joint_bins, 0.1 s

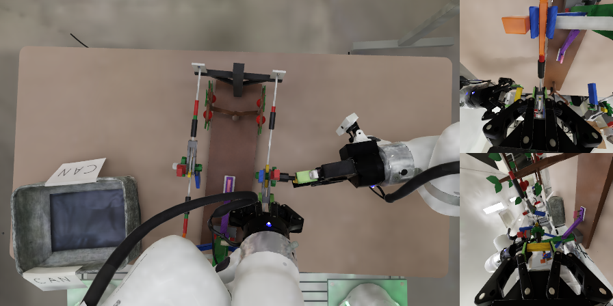R joints 6 4 -6 -139 84 83 -38, 412 -137 203, -15 99 3, -21 -1 -98, 56. L joints -23 -5 -32 -119 16 130 124, 373 -66 217, 36 -8 -93, 11 99 -4, 18. Camera 455 -8 852, 2 2 -100, -1 -100 -2

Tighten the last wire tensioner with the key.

127 130 128 128 130 125 139 48 128 131 129 133 124 122 132 1
